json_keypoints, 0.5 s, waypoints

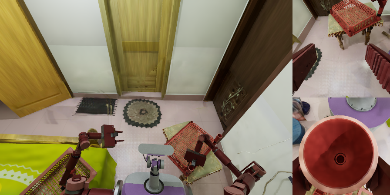R 310 -332 157, -56 21 -80, 33 94 1, 38. L 431 252 425, 35 -73 -59, -94 -28 -21, 62. Camera -83 31 1427, 69 4 -72, 7 -100 1
{"right": {"points": [378.1, -357.2, 252.7, 300.8, -360.0, 156.4, 319.9, -304.8, 157.2]}, "left": {"points": [389.4, 339.1, 496.0, 392.7, 240.5, 416.5, 469.4, 263.0, 433.7]}}

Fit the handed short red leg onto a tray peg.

{"right": {"points": [377.1, -357.0, 247.8, 306.9, -341.8, 151.1, 313.4, -322.9, 151.4]}, "left": {"points": [388.7, 338.9, 495.9, 392.4, 240.1, 416.5, 469.1, 263.1, 433.7]}}
